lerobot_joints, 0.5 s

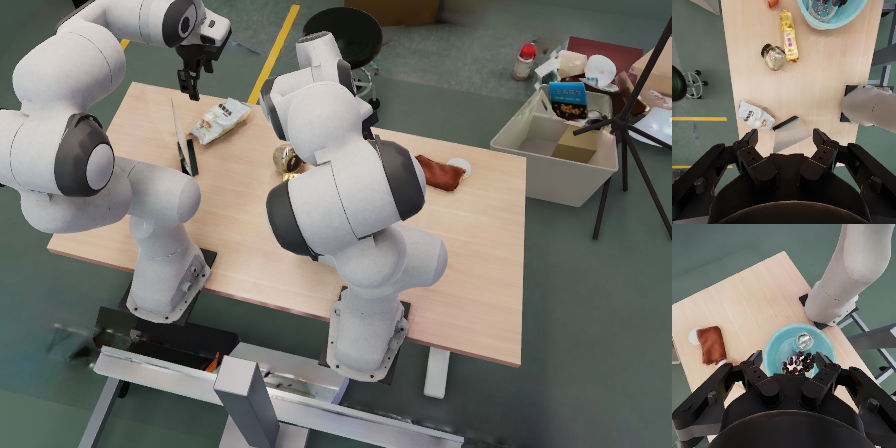R joints 1 -32 31 -155 4 103 97, 237 -141 227, -27 -35 -90, -87 49 6, 85. L joints 1 -41 0 -153 1 113 44, 331 258 310, 1 1 -100, -100 -3 -1, 85. Camera -536 -319 1303, 50 14 -85, 28 -96 0
{"right_j1.pos": 1.1, "right_j2.pos": -32.1, "right_j3.pos": 31.2, "right_j4.pos": -154.9, "right_j5.pos": 3.9, "right_j6.pos": 103.0, "right_j7.pos": 97.0, "right_grip.pos": 100, "left_j1.pos": 0.7, "left_j2.pos": -41.0, "left_j3.pos": 0.2, "left_j4.pos": -153.4, "left_j5.pos": 0.7, "left_j6.pos": 112.6, "left_j7.pos": 44.0, "left_grip.pos": 100}

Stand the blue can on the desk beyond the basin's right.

{"right_j1.pos": 0.5, "right_j2.pos": -24.8, "right_j3.pos": 40.2, "right_j4.pos": -155.3, "right_j5.pos": 4.8, "right_j6.pos": 104.4, "right_j7.pos": 111.2, "right_grip.pos": 100, "left_j1.pos": 0.7, "left_j2.pos": -41.0, "left_j3.pos": 0.2, "left_j4.pos": -153.4, "left_j5.pos": 0.7, "left_j6.pos": 112.6, "left_j7.pos": 44.0, "left_grip.pos": 100}
